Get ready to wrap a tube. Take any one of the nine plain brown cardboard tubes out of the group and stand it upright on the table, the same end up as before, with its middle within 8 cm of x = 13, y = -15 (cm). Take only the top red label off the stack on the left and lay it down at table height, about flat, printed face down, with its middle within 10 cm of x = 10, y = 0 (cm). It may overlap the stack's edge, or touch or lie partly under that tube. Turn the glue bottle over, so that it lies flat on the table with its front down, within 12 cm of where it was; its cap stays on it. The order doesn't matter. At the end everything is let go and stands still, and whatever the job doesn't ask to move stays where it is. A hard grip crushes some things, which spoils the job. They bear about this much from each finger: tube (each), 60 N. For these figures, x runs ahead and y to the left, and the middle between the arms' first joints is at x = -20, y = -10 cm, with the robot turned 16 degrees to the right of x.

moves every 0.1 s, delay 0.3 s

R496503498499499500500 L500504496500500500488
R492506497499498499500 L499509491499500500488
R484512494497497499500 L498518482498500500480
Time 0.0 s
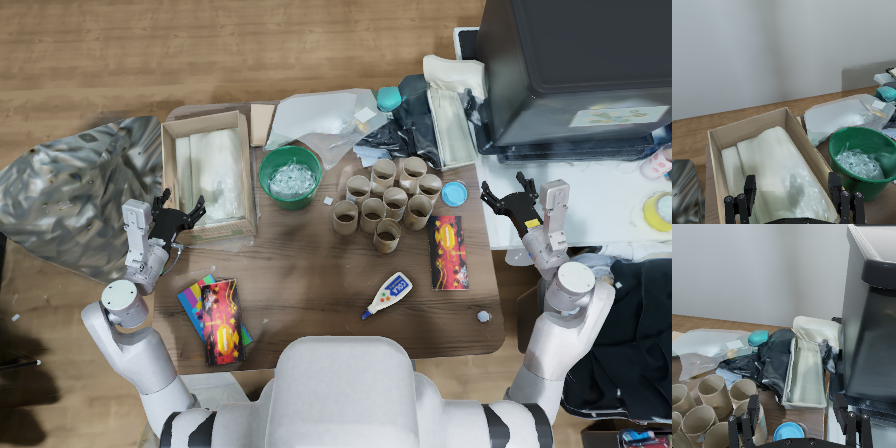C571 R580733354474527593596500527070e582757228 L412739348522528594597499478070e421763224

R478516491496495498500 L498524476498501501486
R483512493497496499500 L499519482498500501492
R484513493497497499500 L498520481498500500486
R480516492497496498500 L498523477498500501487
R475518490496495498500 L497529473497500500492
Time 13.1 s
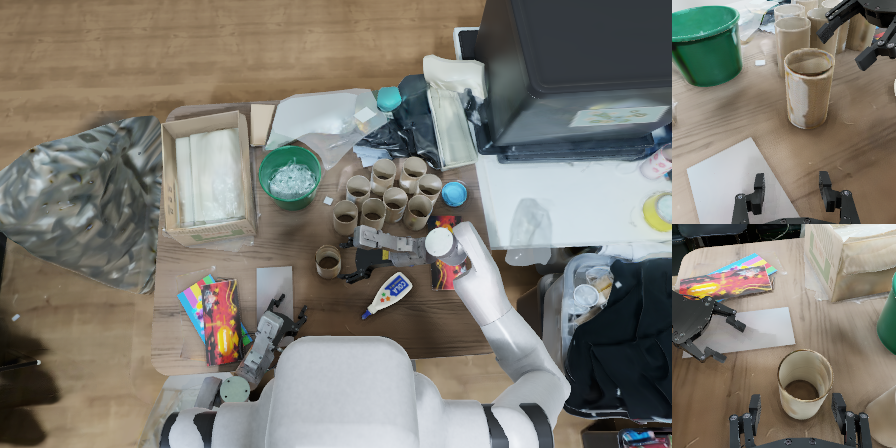C571 R498776322418558503504500600068e594748254 L467792300542542581588503452054e420736176

R533508497502483495500 L504489502502515499506
R531510498501483496500 L505489502502515499500
R530513497501483496500e516467525 L505488502502515498506
R532515498502483495500 L504488503502515498500
R533515500503485494500 L503490503502514498506
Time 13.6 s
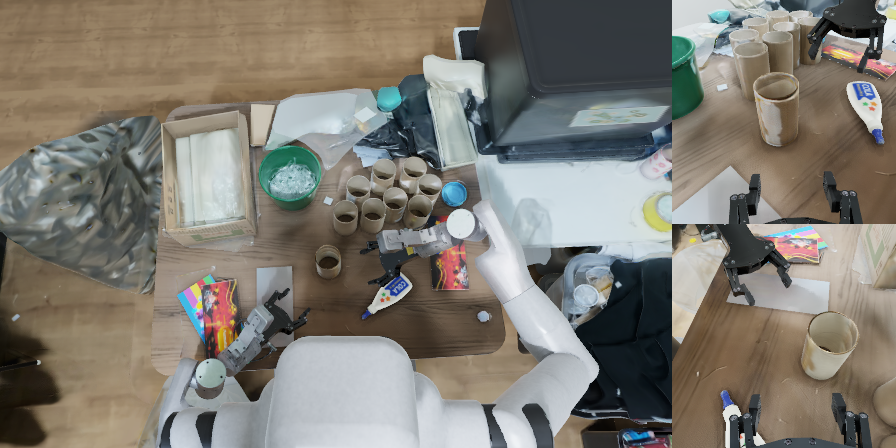C571 R513778318425563480473498596068e602737262 L470786300564538567572501430062e408737184

R527511501502488495500 L503491503502511498500
R522508501501490496500e504470520 L502493502501509499500
R514504502501494497500 L501496501501505500500
R512503503502496498500 L501497501501504500500
R510503500501495499500 L502497500500505499500
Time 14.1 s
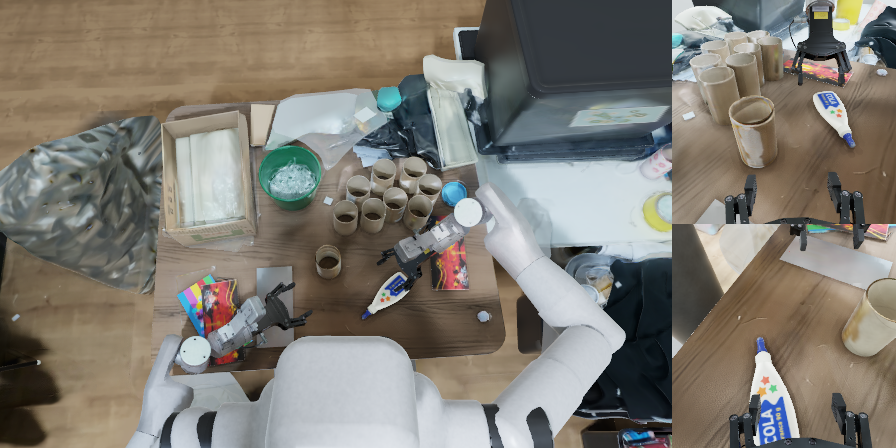C571 R526786314437567460446499584068e607722274 L473781301581533549552500414069e399739194

R510505499500495498500e499486510 L502496501501505499500
R508503501501496498500 L501497501501504499500
R506502501501496499500 L501497500500503499500
R504502500 L501498500
R504502500500498499500 L501499500500503500500
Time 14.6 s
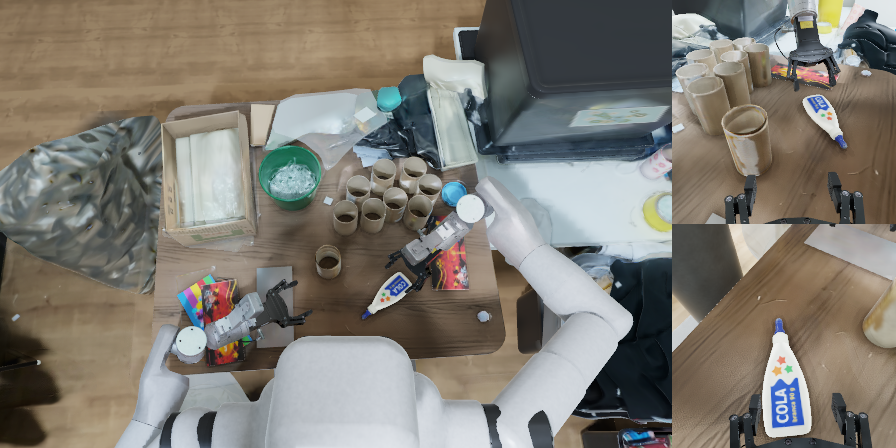C571 R531788314443570457439499579068e607716279 L474779301584532544546500411070e397740198

R505502499500497499500e498487508 L502498500500504499500
R505502499500497500500e498485509 L501498501501503499500
R504500502
R501499502
hold
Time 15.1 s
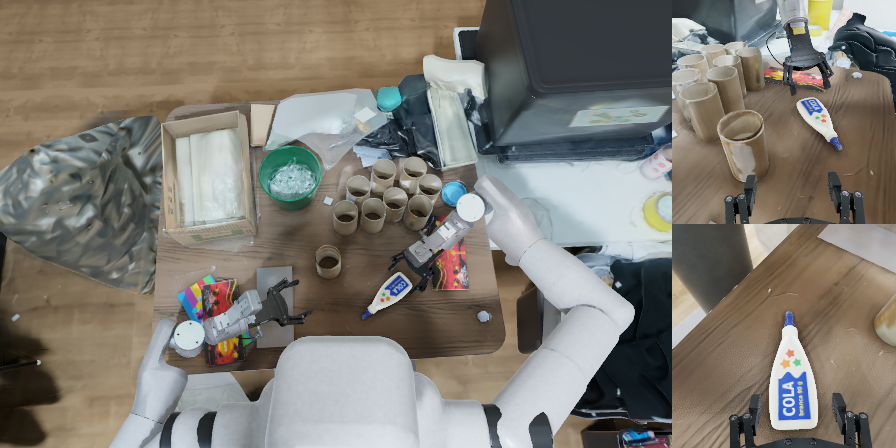C571 R533789314446570454435500576068e606713281 L474778301586531540542500409070e396740201

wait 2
R499504500
R499508500
R499514499500499499500
R498519498e492497510
R496520497e491496511
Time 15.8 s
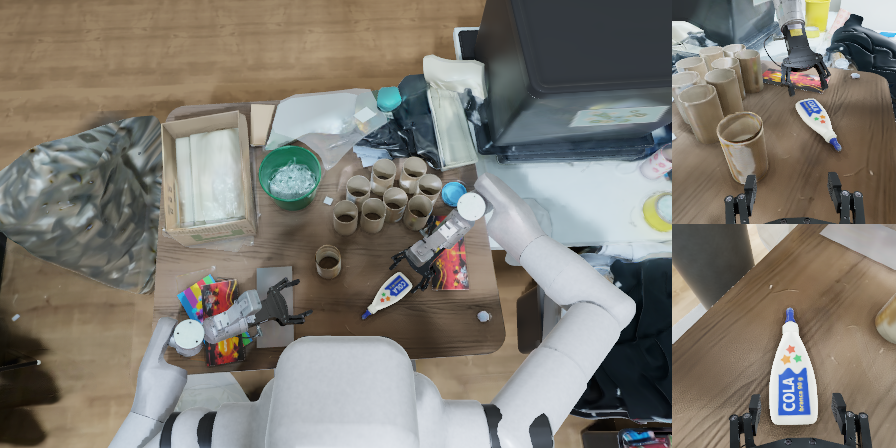C571 R534790314446570454434499576068e605711283 L474778301587530539541500409070e395741201

R499518498
R497512499500500500481
R498510498499500500481
R499506498499500500482e496495506
R500504499500500499489e497491506
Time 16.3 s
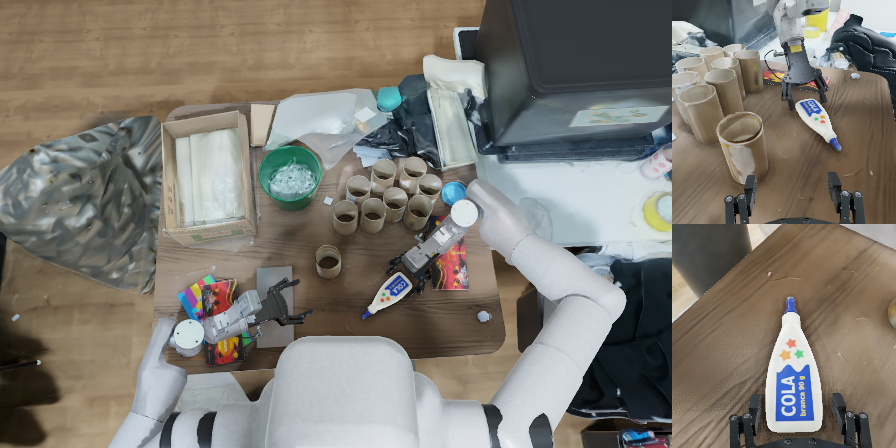C571 R532798314447571454434499575065e602711286 L474778301587530539541500409070e395741201

R503501499501499498490 L500499500498500500500
R504498499501500499490 L501498500496500499500
R503491499502500501490 L502496500494500498500
R501483500504500503490e511484496 L502495500491501496500
R497477501508499506490e515481492 L502493500489501495500
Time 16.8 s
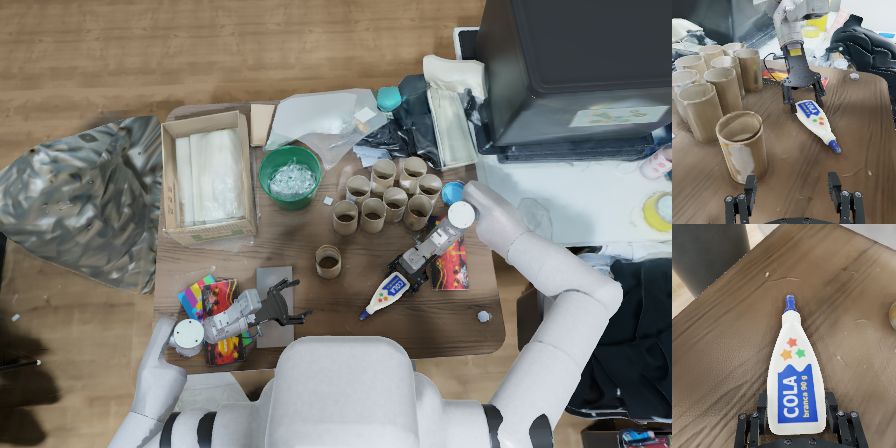C571 R531799313447571454434499575054e602708287 L475778301587531538541497409070e395741202

R496475501510499508490 L502493501487501495500
R492478499512499511490 L502492501487501495500
R489481498514499512490 L502492501487501495500
R488483497514498512490 L502493501487501495500
R487484496514498513490 L502493501487501494500
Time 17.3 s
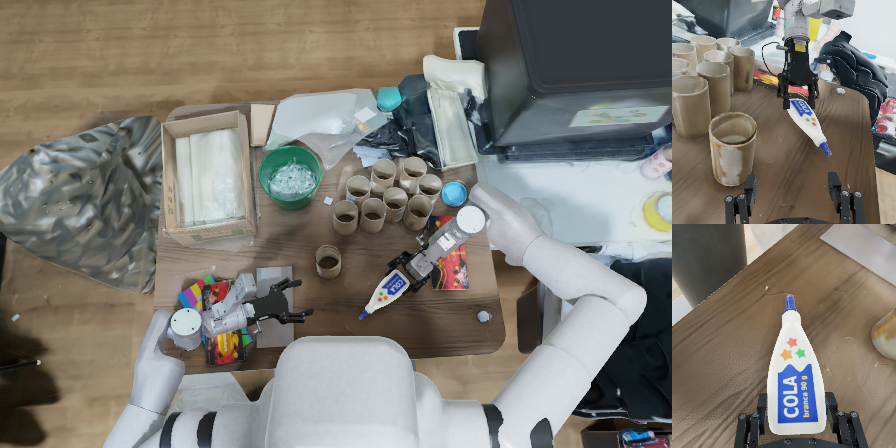C571 R530791313440570461433483573054e607704283 L476775301590530531538478410070e394742205

R487484496514498513490 L503493501486501494500
R488484495514498512490 L503493501486501495500
R487484496514499513490 L503492501487501495500
R487485495513499513490 L503492500487501494500
R488486495513498512490 L503492500486501494500
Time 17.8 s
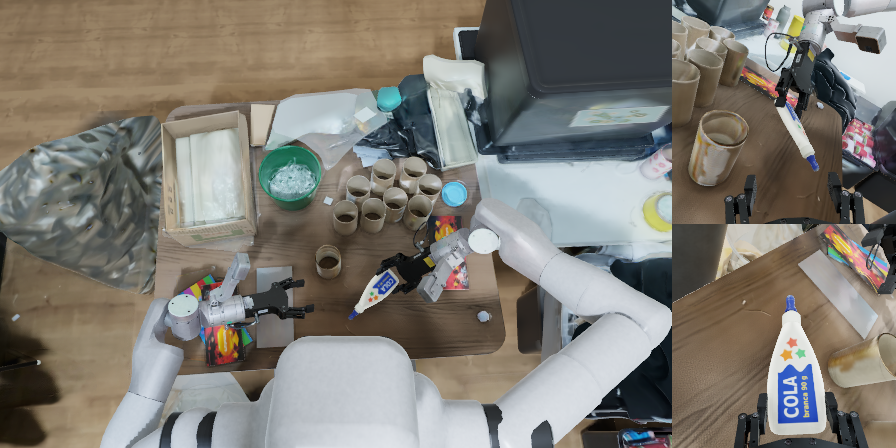C571 R523783312426563476438451561054e615702275 L477771301594526523533452419070e394744211

R487485495514498512490 L503492501486501494500
R487485495514499513490 L503492501487501494500
R487485494513498513490 L503492501487501494500
R488486495513498512490 L503492501487501494500
R487485496513498512490e502512489 L503492501486501494500
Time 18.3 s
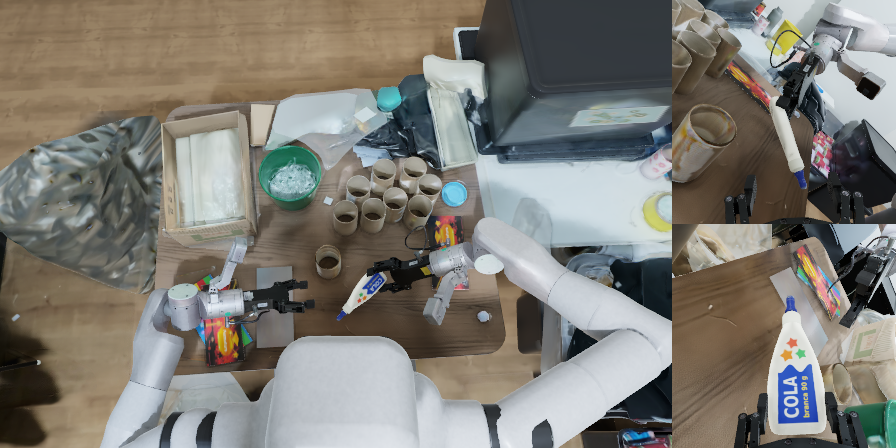C571 R515775310414549488451424542054e619704268 L479767301597521515525431432070e394746216

R487486496514499513490e501513489 L504492500486501494500
R487486495513499513490 L504492501487501494500
R488487494513498512490 L503492501487501494500e495498509
R486485497514498513490 L503492501486501494500e492495509
R487487496512499512490 L502496499487502497500
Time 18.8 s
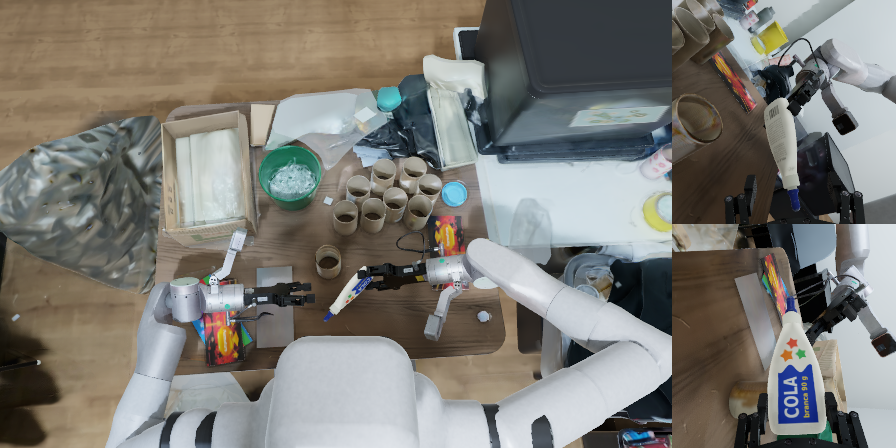C571 R508767308405530495469406518054e620709263 L480763301599513509516414451070e396749219

R489489497510499509490 L502496499490501497500
R491491498508499507490 L502495500492500496500
R494494500505500505490 L501497500495500497500e489491506
R496496500504500504490 L501497500496500498500e483486508
R496494500505499504490 L500501498495502500500
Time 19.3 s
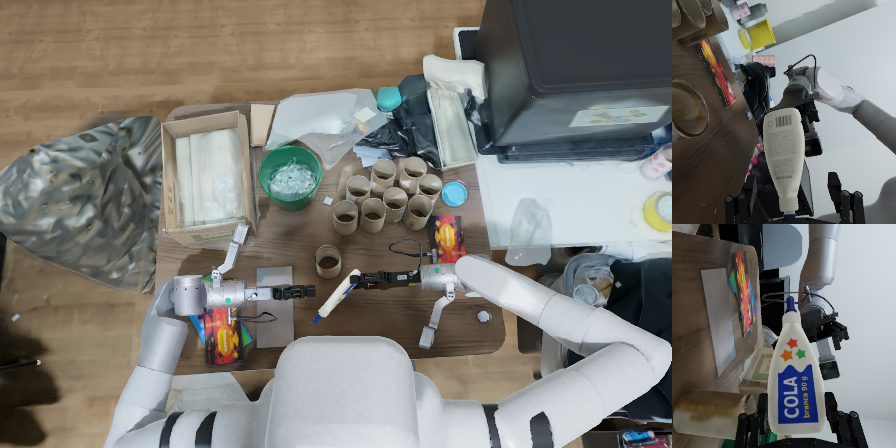C571 R503761306401512496488401496054e619713263 L481760301600505506507405470070e396749223

R495494500505499505490 L501499499495501499500
R495494501505500505490 L501498500495501498500
R497497501503500503490 L501498499497501498500e487487507
R497496500503500502490 L501498499497500499500e482483509
R497495500504500503490 L500502497496501501500
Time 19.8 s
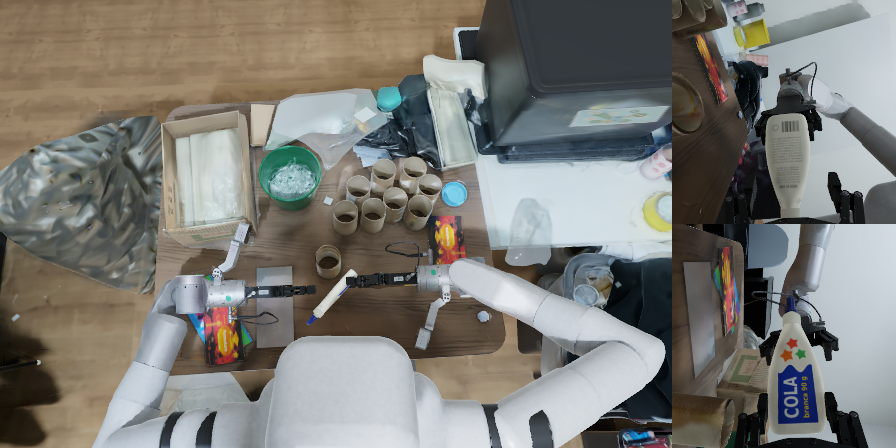C571 R500758305400504496496401487054e617715263 L482758301600502505503402478070e393746225

R497495500503500503490 L501500498
R499498501 Le497496503
Le497496502
R500499502
R500499502
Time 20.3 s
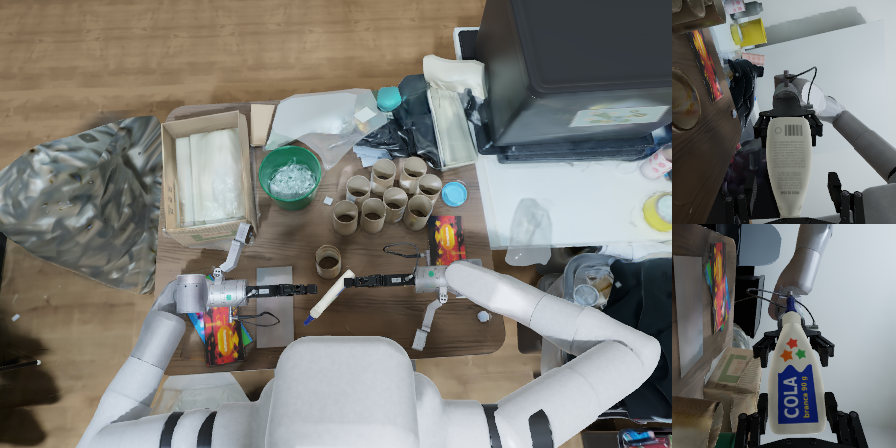C571 R499757305400500495501402483054e617716264 L482757301600500505501402482070e389743227

hold
hold
hold
hold
L504500500
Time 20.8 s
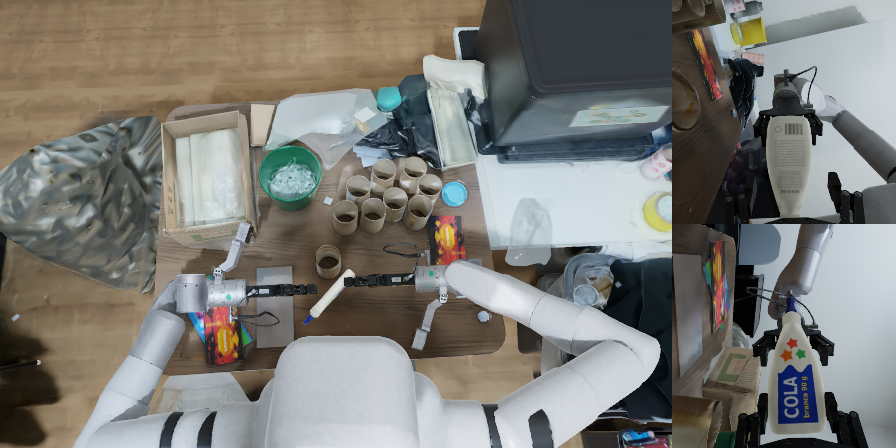C571 R499757305400500496501402482054e616716264 L482757301600500504501402483070e388742228

L508500500
L516499500e498498509
L522499501e497498513
L523501499
L524499500
L519498500501501499485
L513497500501501499485e498497511
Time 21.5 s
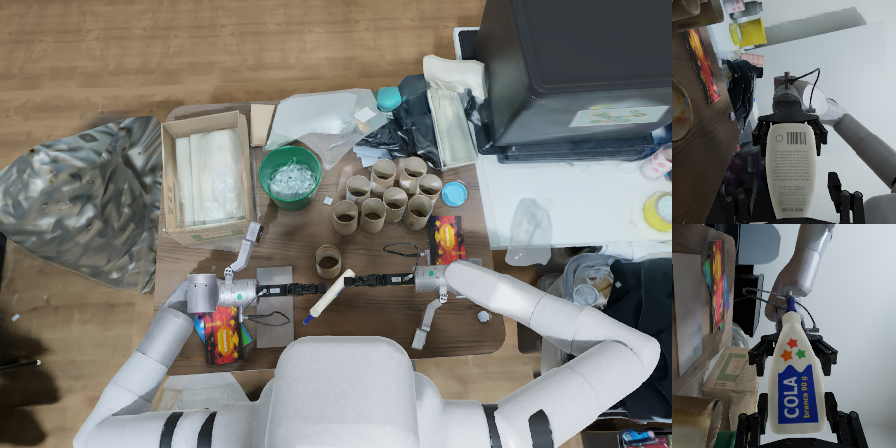C571 R499757305400500496501402482054e616716264 L490758301600501505502401483070e388742231

L507499501501500499479e493492510
L503501500501500500487
L501500499500500500490
L501499499500500501490
R500500499499500500514 L501499499500500500490e496495504
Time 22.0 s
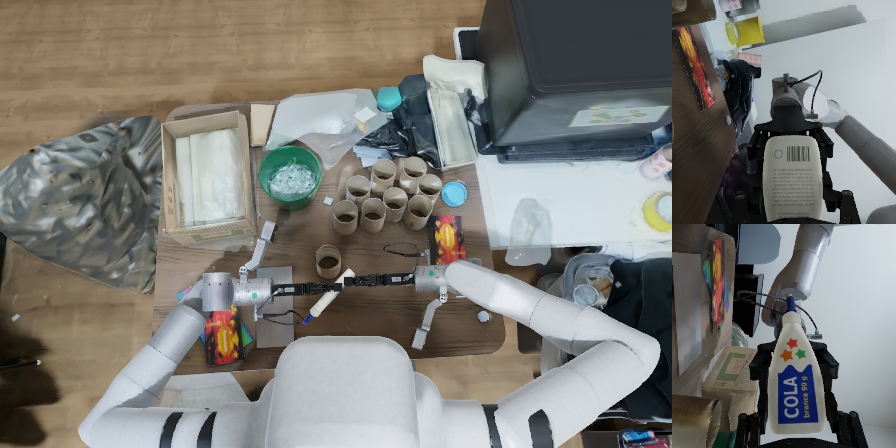C571 R499757305400500496501402482054e616716264 L496758302600499504500402482055e389743234

R500500499500500499514 Le496496504
R500500499500500500511
hold
hold
hold
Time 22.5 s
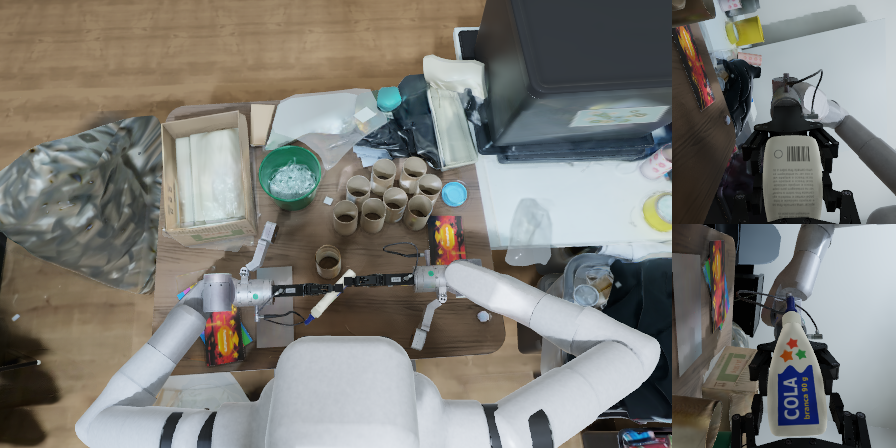C571 R499756305400500496501402482066e616716264 L496757302600499504500402483055e388742235

hold
R501501500
R502501500
R511499500 L500501499502501501490
R518498500 L499502498504502503490
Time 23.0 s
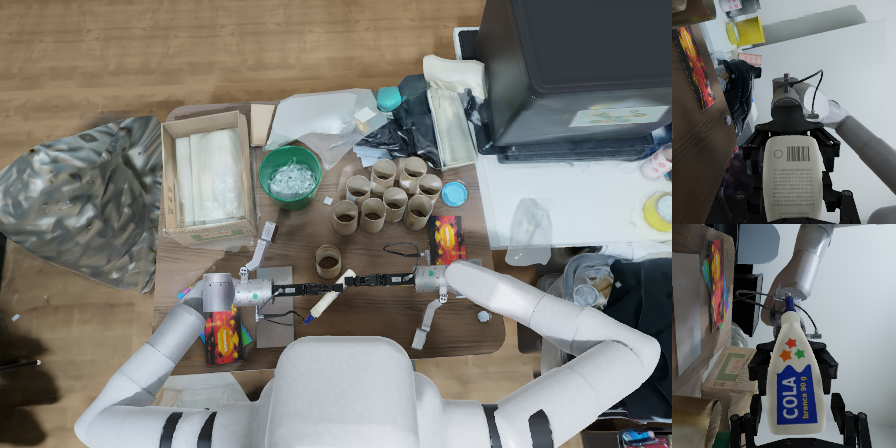C571 R499757305400500496501402482066e617716263 L496758302600499504500402482055e388742235

R527494503 L499503496507503505490e493491506
R532489505 L500504495509503506490e493490507
R525491506 L500504496507502504490
R522487507 L503504496507503504490
R525480507 L506507496510504506490
R526478509 L507505497511504506490
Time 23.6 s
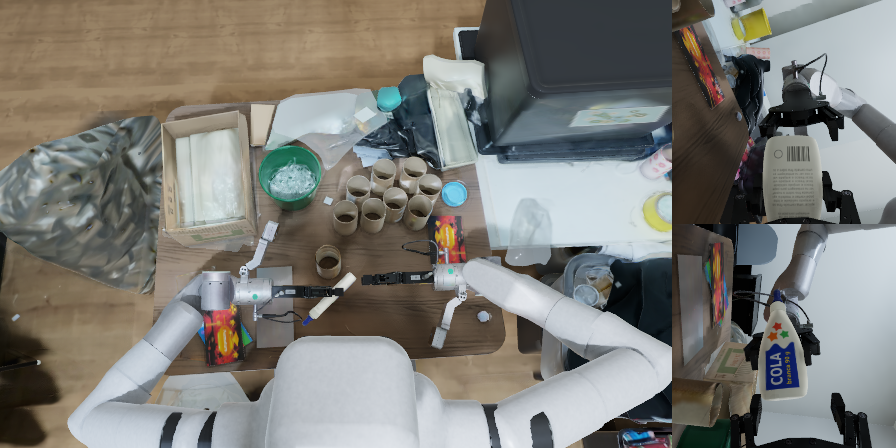C571 R510754306400499496501402483066e620711260 L496759300600506501506404472055e386739237

R524475510 L510505497510504506490
R522472510 L512506497510504506490
R522469511 L514506497510504505490
R514480507 L509503499506502503490
R513479508 L511505498508502504490
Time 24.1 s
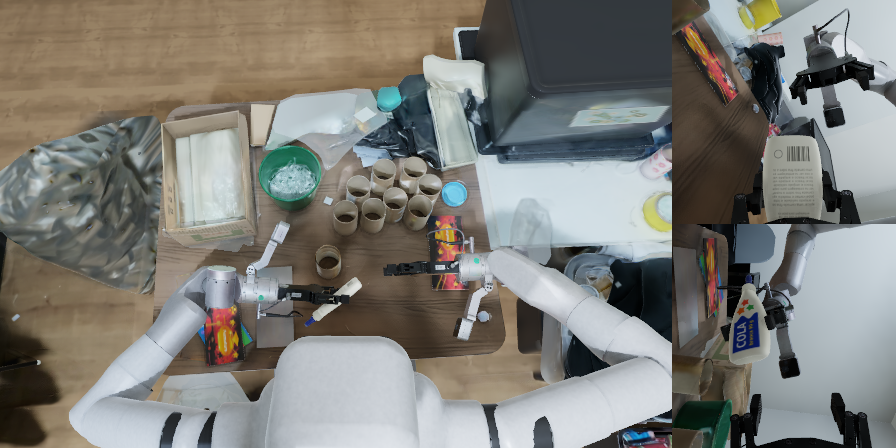C571 R521744309400500496501401483066e624704255 L499763298598517496514411456055e386739240

R515473508 L516509498512504507490
R513476509 L514505497509504505490
R509484506 L515505497510504506490
R508486505 L518511497514505509490
R505490504 L521510496515506508490
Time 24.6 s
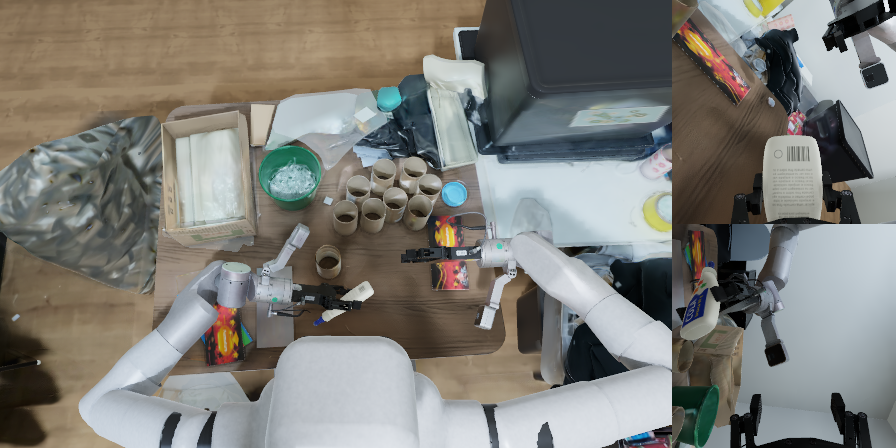C571 R529733313400500496501401483066e626699252 L505766297596528495520421441055e389741243

R502495502 L520511496515506508490
L518514497516506509490
L517516498516506509490
L514518499515506509490
L513519499515506509490
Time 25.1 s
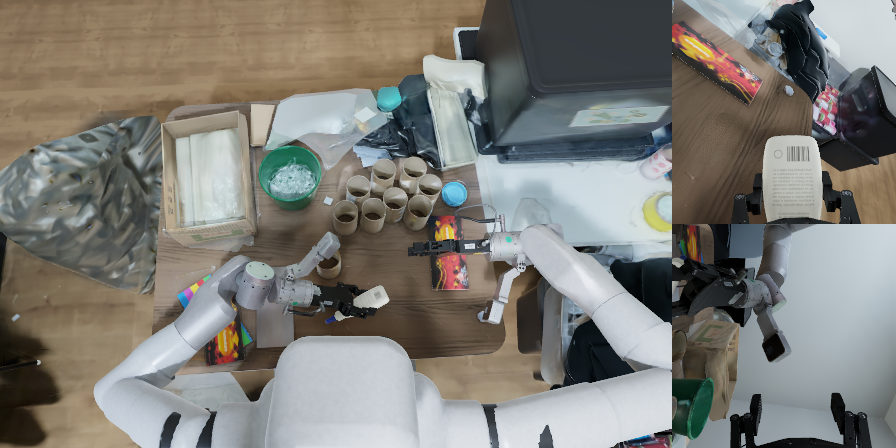C571 R531729315400500496501402482066e626698251 L513773297589544496525442422055e393744249

L513519499515506509490
L514519499515507509490
L513520499515507509490
L512521500515506509490
L511522500513505508490
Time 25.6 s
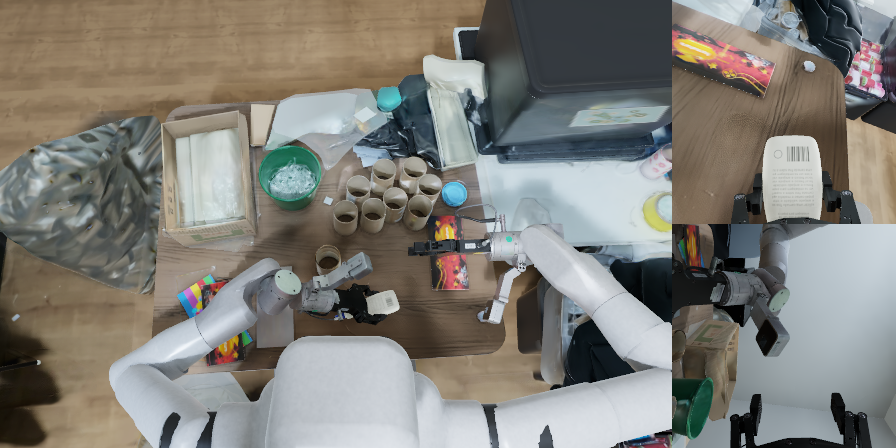C571 R531728315400500496501402482066e626698251 L519784297580560502524471407055e398746256

L510522499511504507490
L507520499507503504490
L505518499504502502490
L502515501502501502514
L502510500501500501506
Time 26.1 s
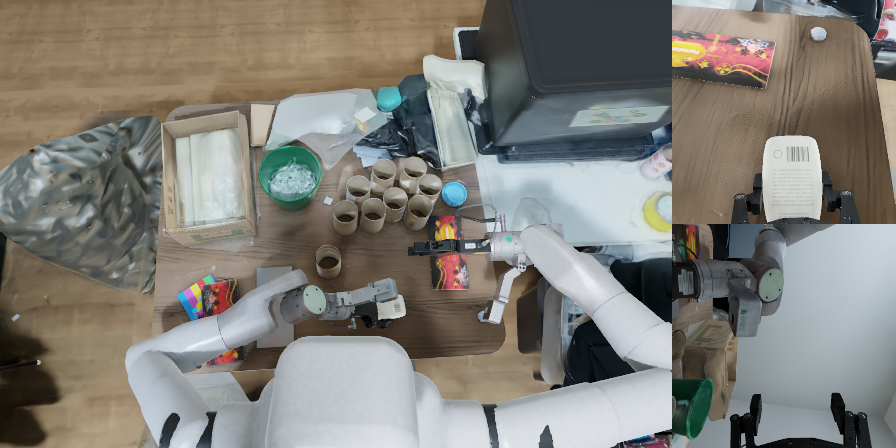C571 R531728315400500496501402482066e626698251 L524794297571570510517497402055e404747262

L501505501501500500513
L500503500500500500508
L499501499500500500506
L498499500
L494492499
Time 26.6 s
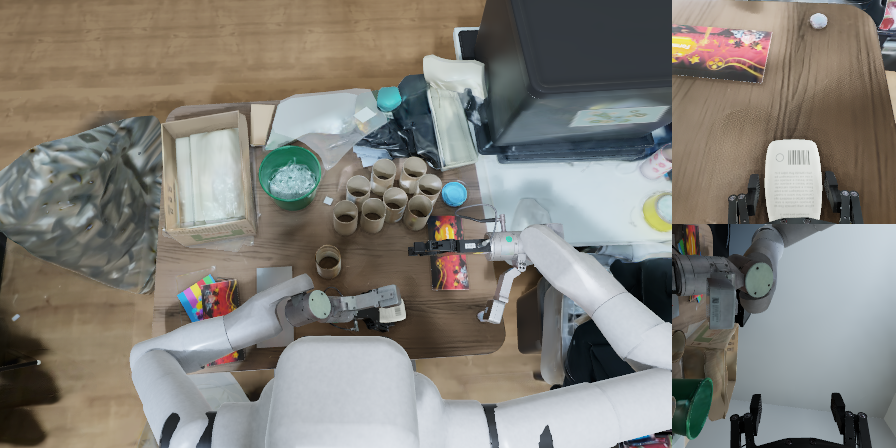C571 R531728315400500496501402482066e626698251 L525799297570571511516500401066e405747262

L491486499
L487477499
L485470500
L490477501
L491477502
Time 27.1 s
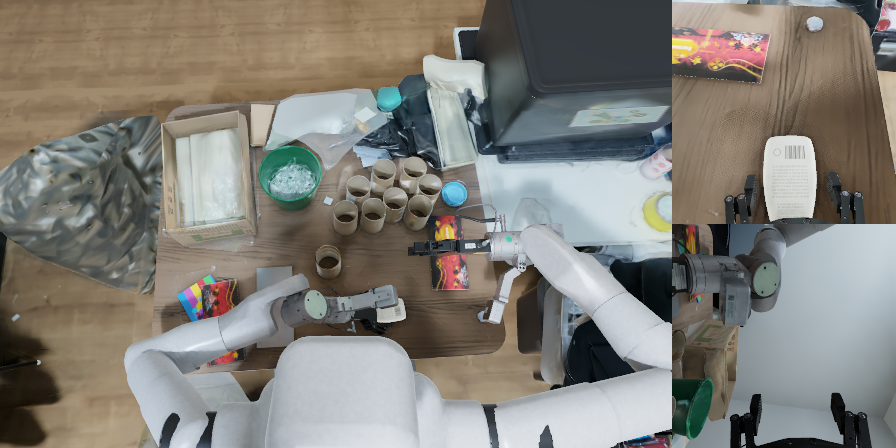C571 R531728315400500496501402482066e626698251 L522795296570571511516499401069e402746262

L490472500
L490470502
L495483502
L496487502
L495485500
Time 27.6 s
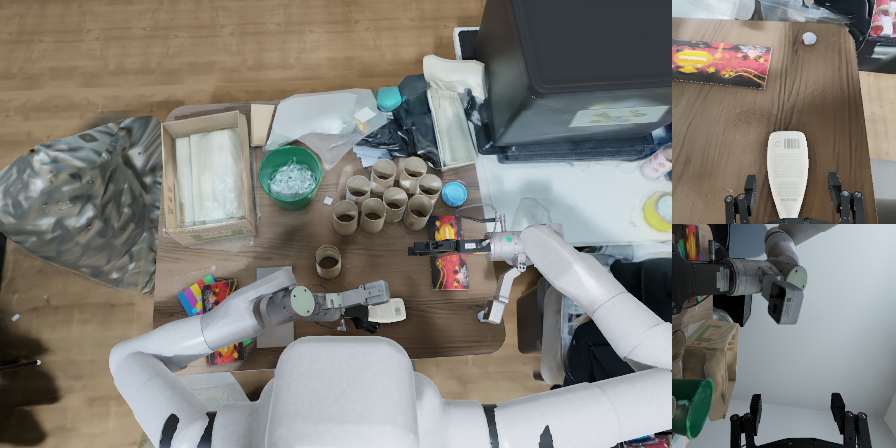C571 R531728315400500496501402482066e626698251 L517782295570571511516499401069e397742262

L495484501
L496487502
Re500495503 L497490502
Re500495503 L498492502e496491507
L498494501e496490507
